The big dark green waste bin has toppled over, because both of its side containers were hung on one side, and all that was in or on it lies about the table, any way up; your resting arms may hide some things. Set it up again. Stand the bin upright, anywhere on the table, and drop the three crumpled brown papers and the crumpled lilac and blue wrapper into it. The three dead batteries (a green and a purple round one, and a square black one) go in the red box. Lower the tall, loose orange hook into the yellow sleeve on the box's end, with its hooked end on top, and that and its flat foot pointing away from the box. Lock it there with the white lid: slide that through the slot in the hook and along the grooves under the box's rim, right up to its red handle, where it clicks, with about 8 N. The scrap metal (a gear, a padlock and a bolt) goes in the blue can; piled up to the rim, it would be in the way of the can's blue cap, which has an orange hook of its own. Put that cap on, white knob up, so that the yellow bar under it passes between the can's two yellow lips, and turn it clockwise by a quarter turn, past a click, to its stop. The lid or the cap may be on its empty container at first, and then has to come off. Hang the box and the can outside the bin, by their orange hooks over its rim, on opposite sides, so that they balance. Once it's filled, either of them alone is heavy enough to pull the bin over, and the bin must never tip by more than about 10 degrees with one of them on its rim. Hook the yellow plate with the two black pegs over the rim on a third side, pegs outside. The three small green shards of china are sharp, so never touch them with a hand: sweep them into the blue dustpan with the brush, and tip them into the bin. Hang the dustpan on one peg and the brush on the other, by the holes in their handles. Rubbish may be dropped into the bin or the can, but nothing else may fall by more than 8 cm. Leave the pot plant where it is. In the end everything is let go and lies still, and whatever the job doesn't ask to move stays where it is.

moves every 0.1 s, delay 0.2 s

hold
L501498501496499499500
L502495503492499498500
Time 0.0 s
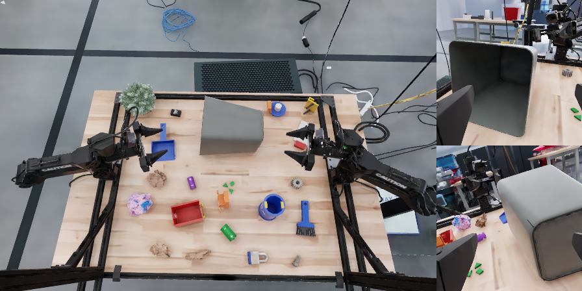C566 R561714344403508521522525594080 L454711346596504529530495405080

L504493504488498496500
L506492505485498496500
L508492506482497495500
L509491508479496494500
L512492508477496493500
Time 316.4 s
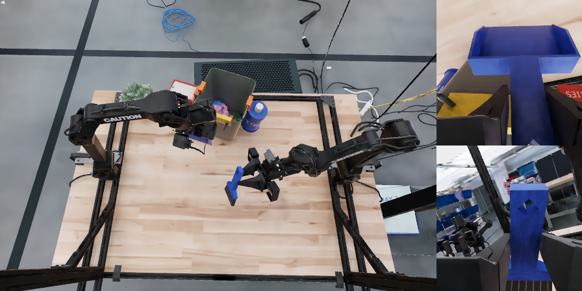C566 R514690303405489472470537588024 L483699354521592534407508536024

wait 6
L503513504499500504490
L508539510496500509490
L508547511495500510490
L504528506497500505490
L501507501
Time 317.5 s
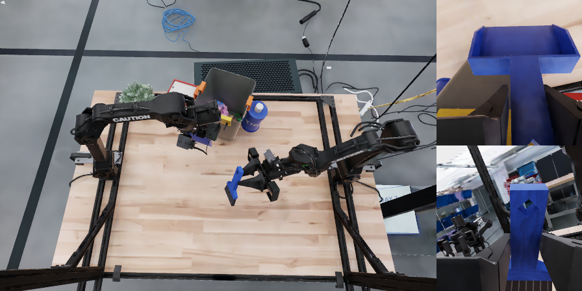C566 R514690303405489472470537588024 L484708356514594531407502536024

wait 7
L500500502
L501501504
L502500505
L502501505499500501490
L502501505
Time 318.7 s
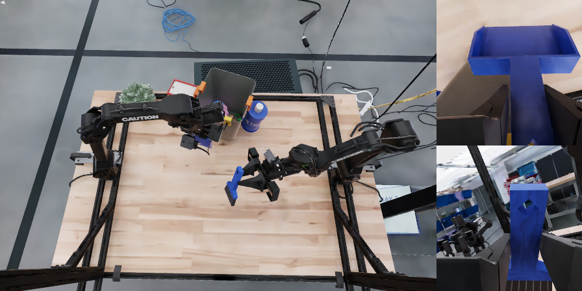C566 R514690303405489472470537588024 L485713358512595530407500536024

L502501504
L502501504
L502501504
L502500503
L501501503
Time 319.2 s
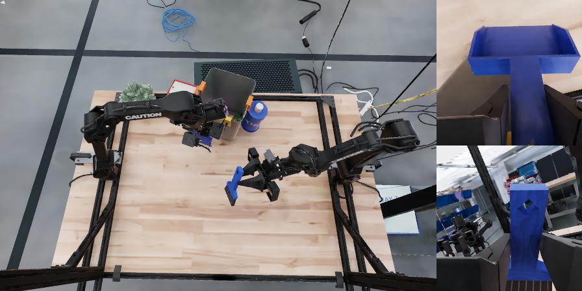C566 R514690303405489472470537588024 L486714360511595529407500535024

L501501504
L502502505
L502501504
L502500502
L501501503
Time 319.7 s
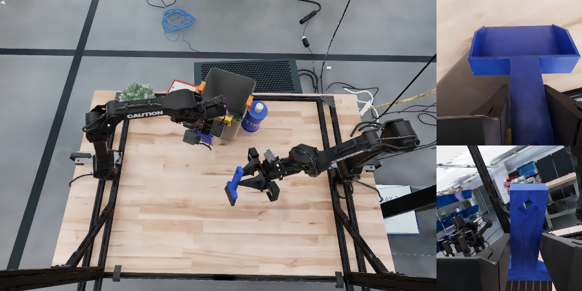C566 R514690303405489472470537588024 L486714362511595529406500535024

L502501504
L502502505
L502501505
L501500502
L501500500
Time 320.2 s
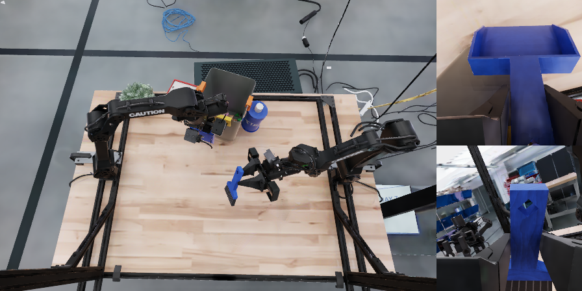C566 R514690303405489472470537588024 L487715364511595529406500535024

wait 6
L500500500501500499514
L500500500501500500513
L499500500500500500512
hold
hold
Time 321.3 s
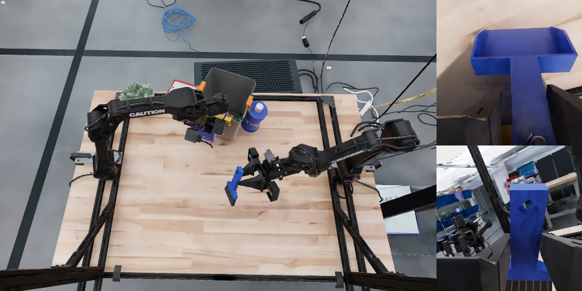C566 R514690303405489472470537588024 L488715364511595529407500536034

hold
hold
L499485496
L496471493
L496461491500500500540
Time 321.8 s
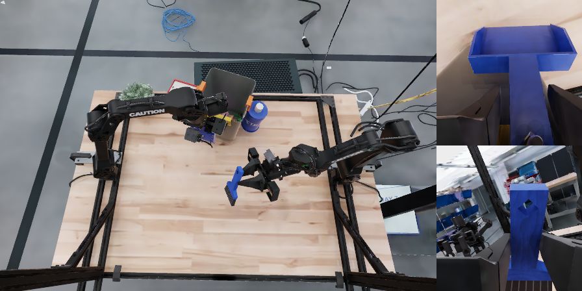C566 R514690303405489472470537588024 L488714364512595529407500536036

L496462491500500500540
L498476496500500499532
L499493499500500500513
hold
hold
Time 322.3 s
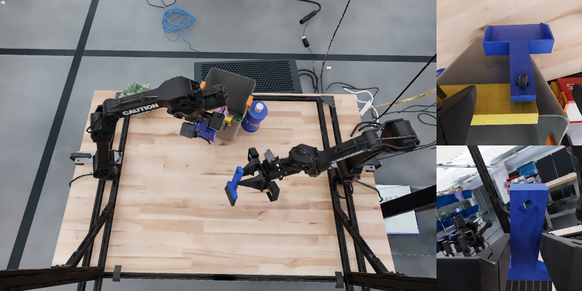C566 R514690303405489472470537588024 L486699361512595529407500536077

hold
hold
hold
hold
hold
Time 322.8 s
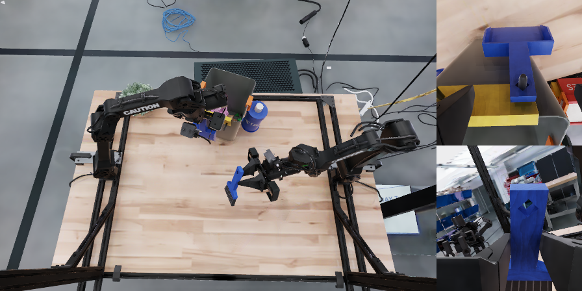C566 R514690303405489472470537588024 L486700361511595529407500536079

hold
hold
hold
hold
hold
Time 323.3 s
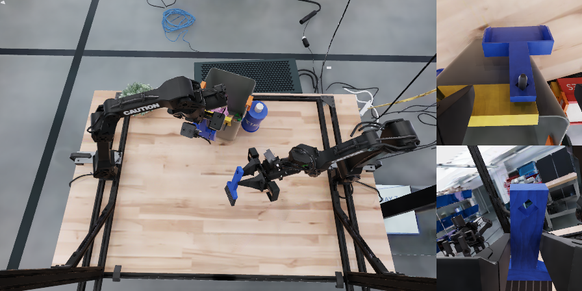C566 R514690303405489472470537588024 L486700361511595529407500536079

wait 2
L508496490500504496500
L527485463500517488500
L545470428500533478500
L548454400500545471500
L537445389500547469500
L520447399500540473500
L506462433500526482500
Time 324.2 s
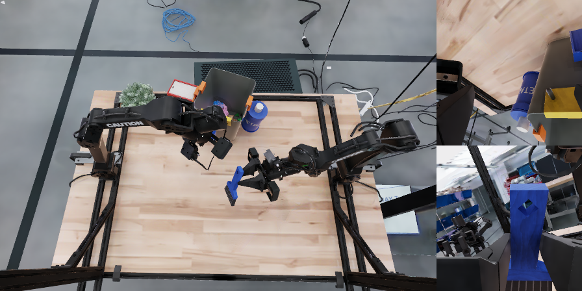C566 R514690303405489472470537588024 L502686330551585513438526574079

L500484472500511493500
L500497495
hold
hold
hold
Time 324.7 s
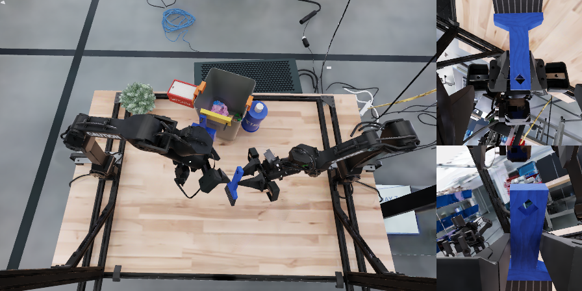C566 R514690303405489472470537588024 L505674307568573493470537588079

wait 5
L509507501500500498471
L516512500501499497471
L513510501501499498481
L510509500
L510509501
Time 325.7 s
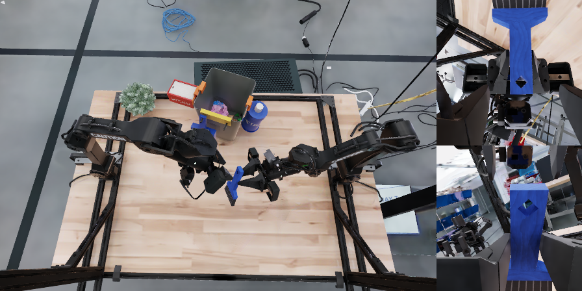C566 R514690303405489472470537588024 L509677307570571493470537588053

L511511499
L506506499
L505505500
L506505500
L506505500
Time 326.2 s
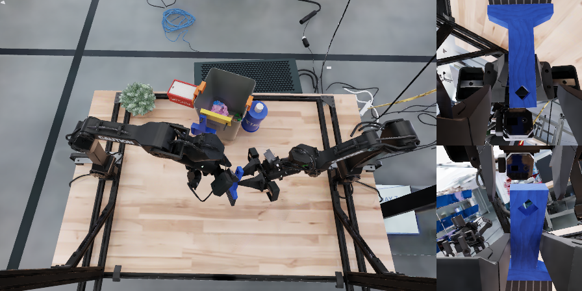C566 R514690303405489472470537588024 L513681307570571494470537588051

L504504500
L503503500
L504504500
L504503500
L503502500
